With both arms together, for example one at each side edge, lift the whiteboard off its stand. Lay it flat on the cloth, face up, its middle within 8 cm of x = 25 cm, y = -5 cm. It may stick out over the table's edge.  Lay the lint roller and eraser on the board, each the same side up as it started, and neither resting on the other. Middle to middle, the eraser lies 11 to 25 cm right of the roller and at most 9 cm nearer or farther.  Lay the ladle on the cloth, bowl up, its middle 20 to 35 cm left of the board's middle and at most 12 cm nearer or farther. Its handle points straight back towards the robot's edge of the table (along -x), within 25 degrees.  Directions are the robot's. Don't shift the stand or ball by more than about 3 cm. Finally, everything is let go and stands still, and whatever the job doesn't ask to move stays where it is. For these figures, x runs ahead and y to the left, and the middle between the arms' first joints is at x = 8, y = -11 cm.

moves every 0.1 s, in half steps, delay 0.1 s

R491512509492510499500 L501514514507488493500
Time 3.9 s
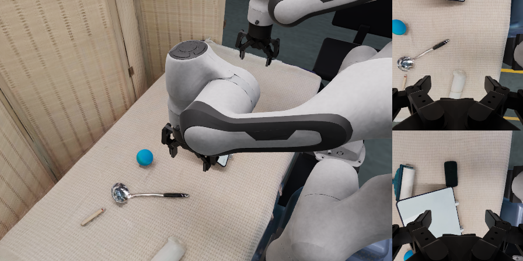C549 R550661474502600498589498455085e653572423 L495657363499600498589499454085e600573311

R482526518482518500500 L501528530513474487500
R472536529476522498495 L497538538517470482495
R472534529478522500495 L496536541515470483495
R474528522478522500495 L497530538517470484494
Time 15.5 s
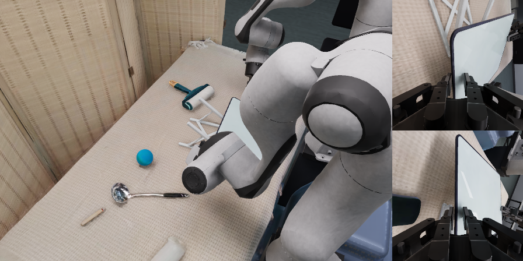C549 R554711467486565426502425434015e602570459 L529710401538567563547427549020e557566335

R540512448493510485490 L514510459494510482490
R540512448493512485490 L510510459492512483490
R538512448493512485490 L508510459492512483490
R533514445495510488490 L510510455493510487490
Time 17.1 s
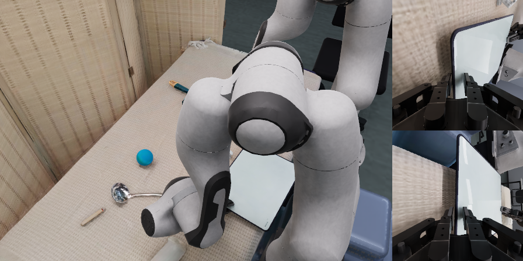C549 R565727427487558419467421449015e588575456 L526727368568559543535422552020e528578343

R500514502502500500514 L500514496500500498514
R503504506500500500510 L497504492500500498510
R505494514500500500510 L491494487502500500510
R510498517 L488494481
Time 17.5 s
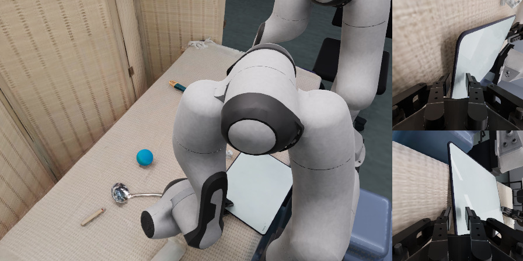C549 R565729427487558420467421448024e586576457 L526729368568559543535422552029e525580344

R512500517 L494496480
R509500513 L497498484
R509500511 L497500484
R505500508 L499500488
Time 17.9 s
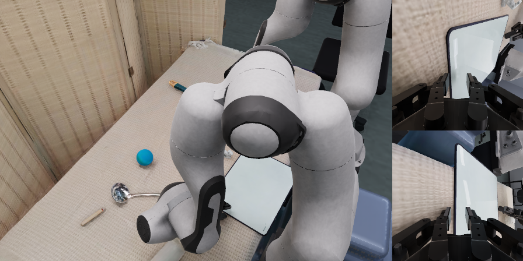C549 R567729431487559420467421448025e588576458 L523728365568559544535422552030e525580343

R505498508 L497496488
R507496509 L497494486
R507494511 L495492484
R503496508 L499494490
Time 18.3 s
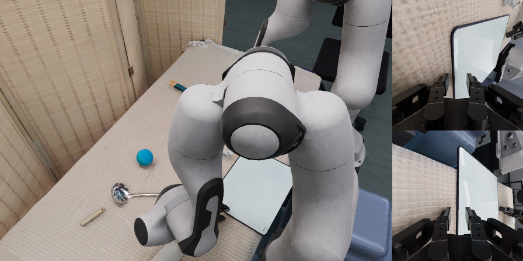C549 R569729432487558420467421448025e588576459 L522728363568559543535422552030e524580342

L504494498
L506496499
L506496499
L506496499
L506496499
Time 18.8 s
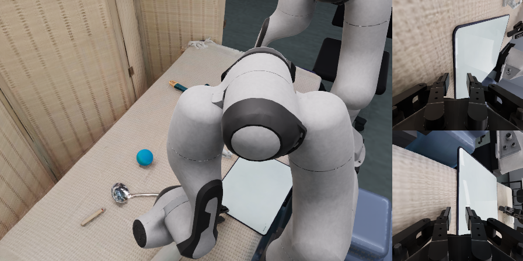C549 R569728433487558420467421448025e589576459 L522728362568559543535422552030e524580342

L504498500
L502498500
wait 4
L496472500
L492446503
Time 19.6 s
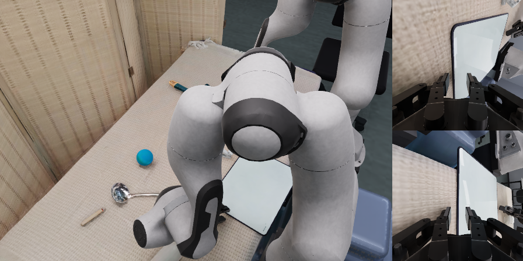C549 R569728433487558420467421448025e589576459 L522727362569558543534421551030e526579341

L479434510494498501500
L471446515488496501500
L464470519478490502500
L460480520470484503500
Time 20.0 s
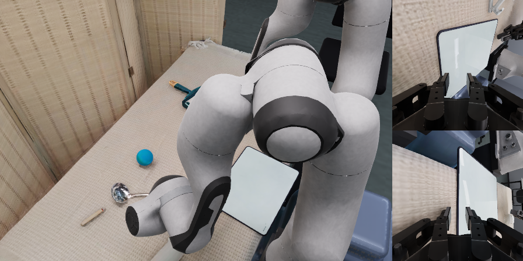C549 R569728433487558420467421448025e589576459 L517716364567561542533425557030e535573337

L454492520466484505500
L448498525466484505500
L440506529466484505505
L440510529468484505505
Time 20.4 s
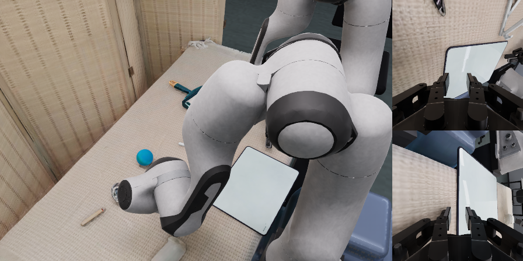C549 R569728433487558420467421448025e589576459 L507714369560573534527442577031e539571337

L438512526468486503505
L438510526470486503500
L438508524470484503500
L444508523468484505500
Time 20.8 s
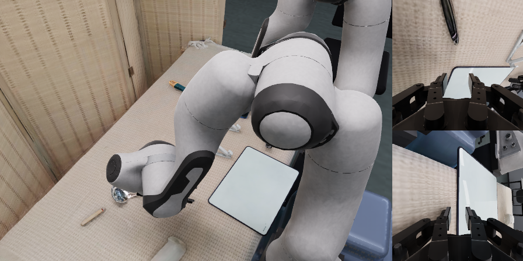C549 R569728433487558420467421448025e589576459 L494715374554581523519462590036e536573342

L445510519466484505500
L450508521470486505500
L465506513482492502500
L473506508486492501500
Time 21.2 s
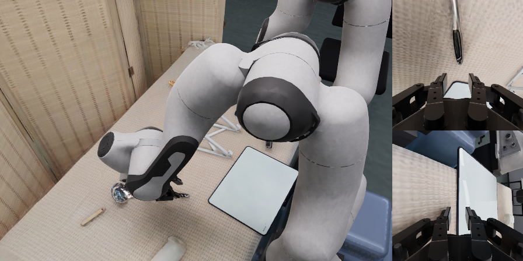C549 R569728433487558420467421448025e589576460 L484716378550586511509482598036e533576348

L474504506484492501500
L473504510484494501500
L481504512488494501500
L486506503492496501500
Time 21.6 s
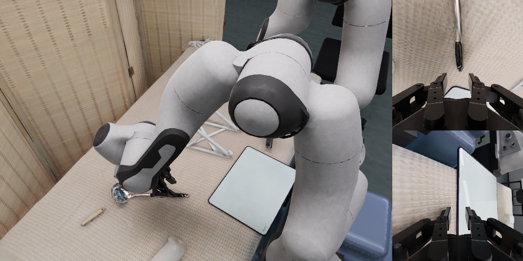C549 R569728433487558420467421448025e589576460 L479717380548587505504492600036e531578351

L488504501494498501505
L486504505492496501505
L485504509492496501500
L485502507492496501500
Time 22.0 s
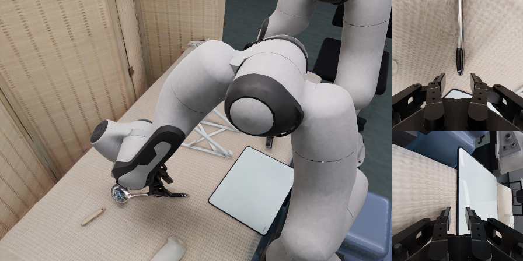C549 R569728433487558420467421448025e589576460 L476717381547588501501498600041e530580352

L488502505
L494502503
hold
hold
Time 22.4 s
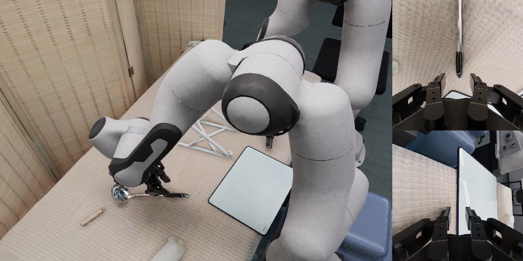C549 R569728433487558420467421448025e589576460 L475717381547588500500500600041e529581353

hold
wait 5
L502524502
L504546504500498500500
L504560504
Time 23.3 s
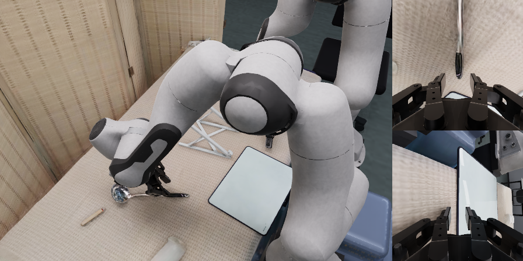C549 R569728433487558420467421448025e589576460 L475722381547588500499501600041e527583355

L502554504
L498534502500500500460
L496526500500500500460
L498512500502500500463
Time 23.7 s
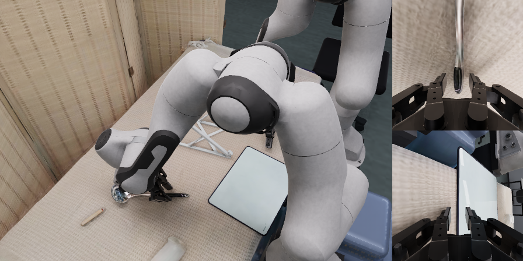C549 R569728433487558420467421448025e589576460 L475730382547588499499501600033e524587359

L500504500502500500473
L500500498500500500482
L502500500500500500485
L502482500500500500485
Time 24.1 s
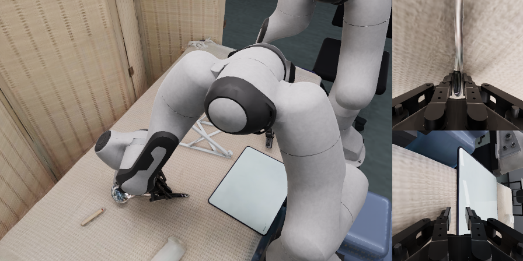C549 R569728433487558420467421448025e589576460 L475731382547588500499500600015e523587359

L502464500500500500485
L502436498
L502422498
L502452498
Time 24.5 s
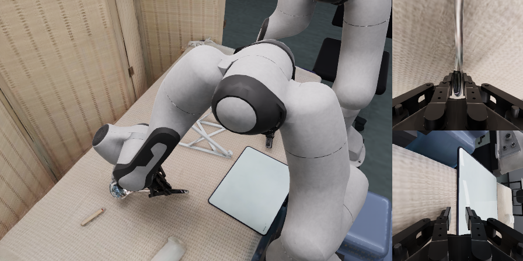C549 R569728433487558420467421448025e589576460 L475723382547588501499500600015e526584356

L502486498
L502510498
L500504500
L500496502
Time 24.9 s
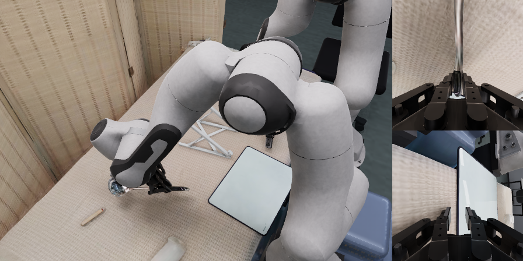C549 R569728433487558420467421448025e589576460 L475719382548588500499501600015e528582354

hold
hold
hold
hold
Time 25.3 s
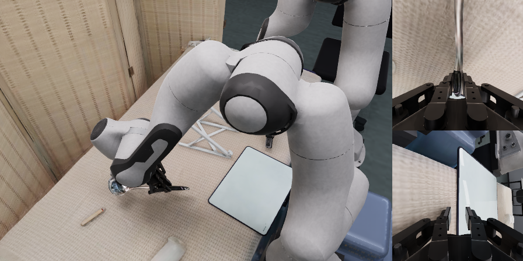C549 R569728433487558420467421448025e589576460 L475719382548588500499501600015e529581354

hold
L518498482500508500490
L537498465500516500490
L552498453500518502490
L552498453500518502490
L552498453498520502490
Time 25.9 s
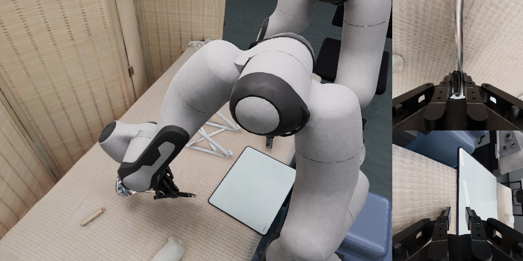C549 R569728433487558420467421448025e589576460 L483718375547588496509500600015e533578351

L550498453498522502490
L550498453500522502490
L552498453500524500490
L550498451500520500490
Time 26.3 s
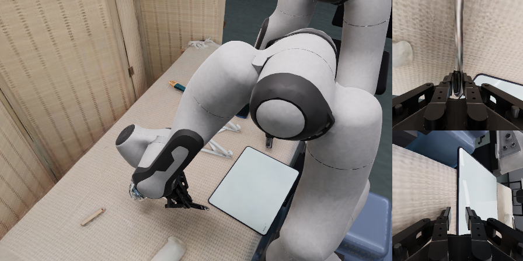C549 R569728433487558420467421448025e589576460 L494718365546588488526500597015e539573345

L548498456498514502490
L550498453500514502490
L550498453500514502490
L550498453500516500490
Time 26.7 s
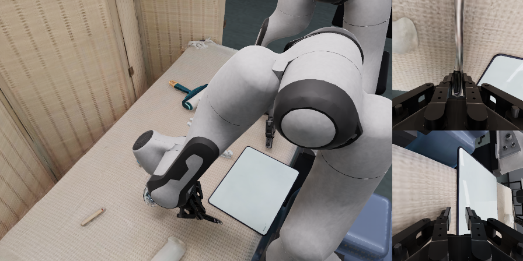C549 R569728433487558420467421448025e589576460 L504717356544588483537500593015e546569338

L548498452500518502490
L548504454500518502490
L550508453500520502490
L542522458500520500490
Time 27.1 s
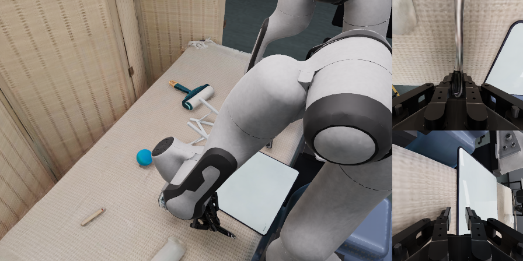C549 R569728433487558420467421448025e589576460 L515718346541588477549500587015e553567331

L531528467500514502490
L520526478500510502490
L513526485
L505528491
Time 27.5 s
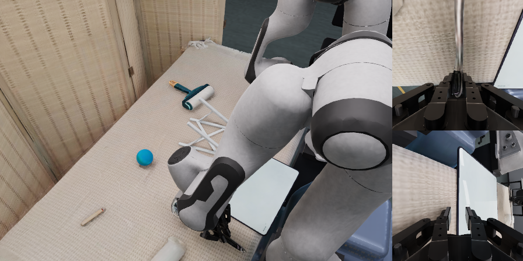C549 R569728433487558420467421448025e589576460 L521722340539588474557500582015e554566330

L503528492
L504522496
L504512498
L502512498
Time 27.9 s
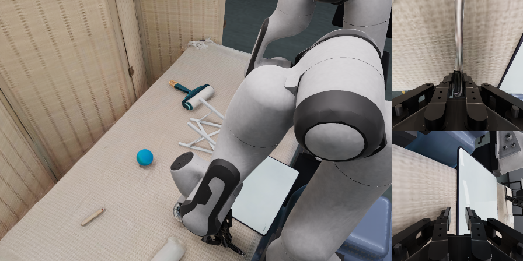C549 R569728433487558420467421448025e589576460 L522727339538588473557500582015e549568334

L500516500
L500518500
L500516500
L498510500500500500525
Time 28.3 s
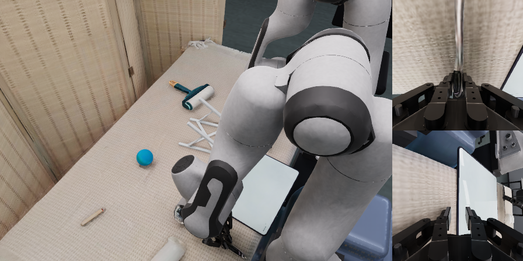C549 R569728433487558420467421448025e589576460 L523730339538588473557500582015e547569336

L498506502500500500525
L498502502500500500525
L500502500500500500516
L500502500500500500507
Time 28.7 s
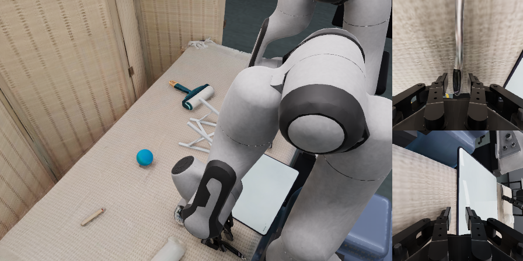C549 R569728433487558420467421448025e589576460 L523730339538588473557500582037e546569337

hold
hold
hold
hold
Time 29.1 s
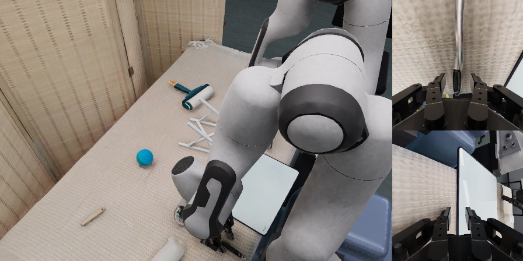C549 R569728433487558420467421448025e590575459 L523731339538588473557500582040e547569336

hold
R496472504 L498474500
R491446511 L496450498
R480432526 L485426491498500500505
R475442534 L478424484498500500505
R475466534501488506500 L466440477498500500514
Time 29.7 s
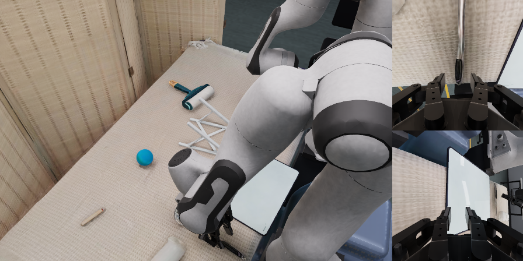C549 R565718436487558420467421448025e600570455 L520720338538589473557500582044e555566328

R477478530501476512500 L458454476500500500510
R478484526501472516500 L453464472500500498514
R480486528502470518500 L454464474498500498507
R481488530502468518500 L452464476498500500517
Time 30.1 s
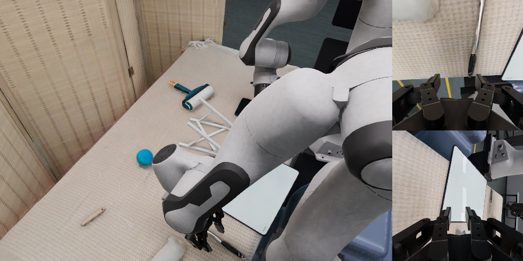C549 R561714443494558419485419443025e601570455 L511711334538588474557500582060e561565322

R477488530501468516500 L454466474500500500511
R473490533501468516506 L459470473500500500517
R473490535502468518506 L462470477498500498508
R471492537502468518505 L471478485498500498510
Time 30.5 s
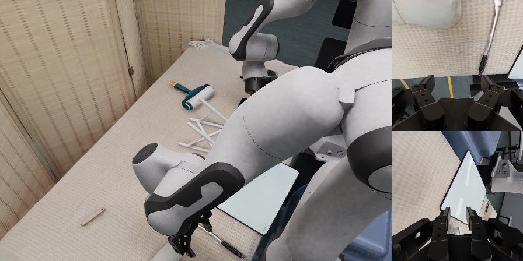C549 R556711449506559420510420441029e597571456 L502705329538589474557500582078e561565322

R469492539500468518500 L477484486
R468494541500468518500 L491494491
R466494543502468518500 L500496496
R466494545502468518500
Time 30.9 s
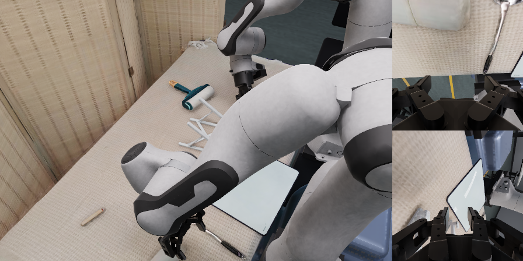C549 R548710459518562424538424447032e591574459 L498702327539588473557500582085e560565322

R464494543502468518500
R462498546501468516500
R460498546501468516500
R458498546502468518506
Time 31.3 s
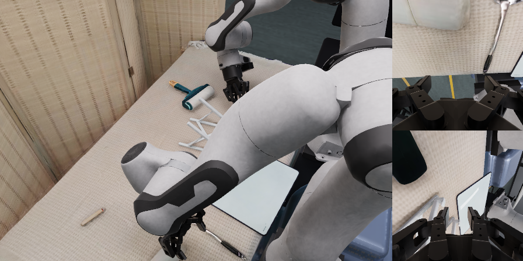C549 R540709468527566430560432458032e586578461 L498702327539588473557500582085e560565322

R458498548502468518506
R458500546502468518505
R454502546500468518500
R452504546502470518500
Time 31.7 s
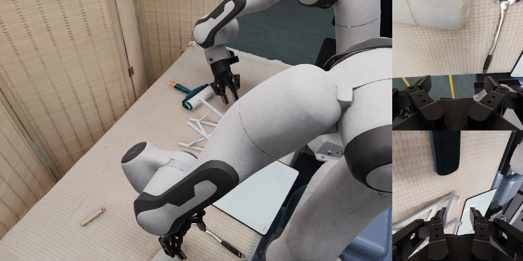C549 R532709476533571437575441472039e581581464 L498702327539588473557500582085e560565322

R452504548502470518500
R454502542502468518500
R457502538502468518500
R461504536502468518500
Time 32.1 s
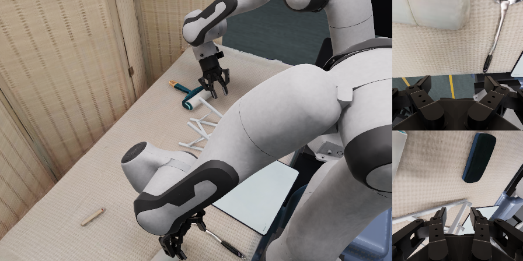C549 R522710486537577447588454494039e576586466 L498702327539588473557500582085e560565322

R465504535502470518500
R465506533502470518505
R463508533502468520505
R459508534502468520505
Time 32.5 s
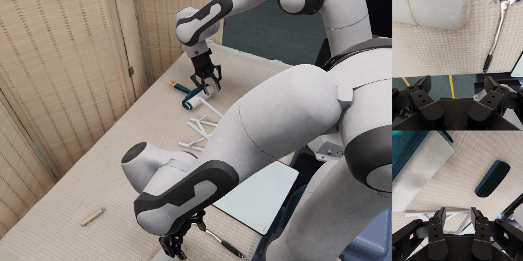C549 R515711492537582456593465513042e573589467 L498702327539588473557500582085e560565322

R459506534502468518500
R459506534502468518500
R459508534502470520500
R459510534502470520500
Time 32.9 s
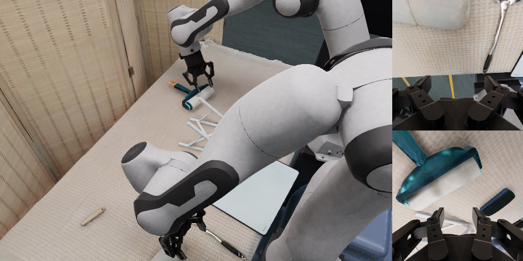C549 R507713499535587466591478535046e571592469 L498702327539588473557500582085e560565322

R459510536502470520500
R457508534502468518500
R459508532502470518500
R474504520501484512500
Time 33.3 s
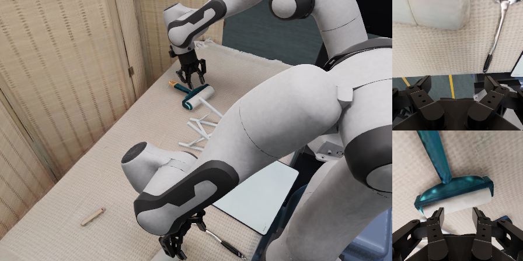C549 R498715506529592474582489556046e569595470 L498702327539588473557500582085e560565322

R478504518501486510505
R478504518501482510505
R473504516503486510500
R481504514501488508500
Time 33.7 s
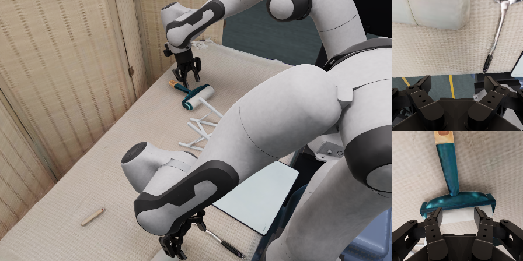C549 R493716510525594478575495566051e568597472 L498702327539588473557500582085e560565322

R489500509501494506500
R489500509500496504500
R487502507501494506500
R485502509501492506500
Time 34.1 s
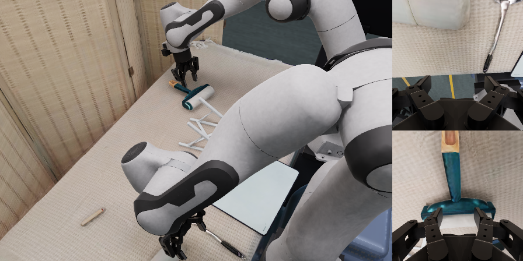C549 R491717512523595480571497570051e568598472 L498702327539588473557500582085e560565322

R487502509501492506500
R487502511501492506500
R489500507500496504500
R494498503
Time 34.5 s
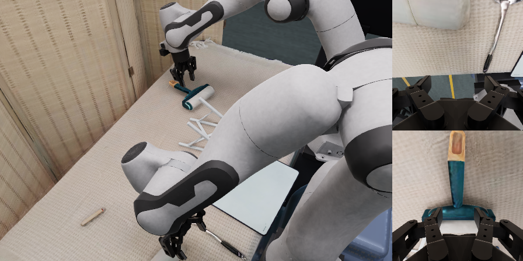C549 R489718513521596482567500574051e567599473 L498702327539588473557500582085e560565322

hold
hold
hold
hold
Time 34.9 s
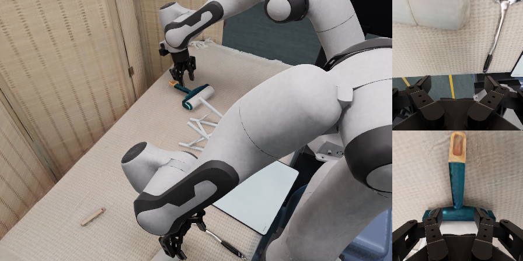C549 R488718513521596482567500574051e567599473 L498702327539588473557500582085e560565322

hold
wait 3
R500524500
R498546502
R498562502
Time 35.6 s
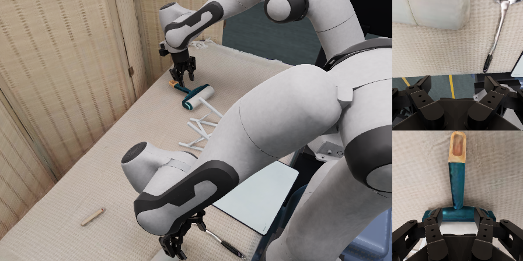C549 R488720513521596481567500574051e567600474 L498702327539588473557500582085e560565322

R496558502
R496536502500500502460
R496526502500500502460
R498514502500500500460
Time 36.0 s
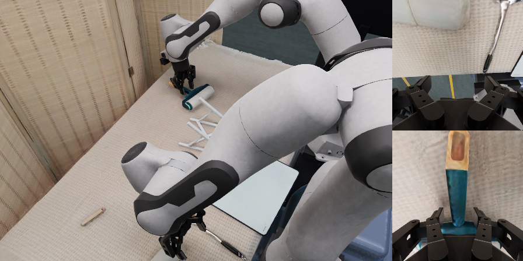C549 R488730514521596481568500574042e564605476 L498702327539588473557500582085e560565322

R498506500500500500463
R498502500500500500473
R498502500500500500476
R500482500500500500476
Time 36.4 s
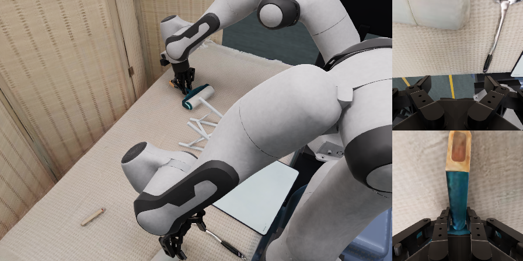C549 R488731514521596481568500574024e564606476 L498702327539588473557500582085e560565322

R498464500500500500476
R500436500
R502426498
R504454498
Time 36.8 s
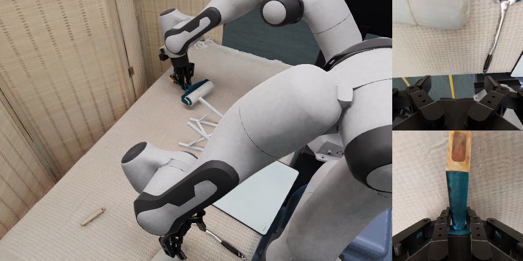C549 R488720514521596482567500574024e565602475 L498702327539588473557500582085e560565322

R504490498
R502512498
R498506500
R498496500
